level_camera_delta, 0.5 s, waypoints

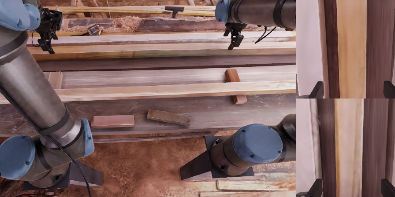R 418 679 672, 0 100 0, 5 0 -100, 87. L -435 681 628, 0 100 -1, 6 0 -100, 87. Camera 757, 2 89 46, 100 -3 0

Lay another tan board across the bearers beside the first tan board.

R500543503500500500489 L500544500500500500478
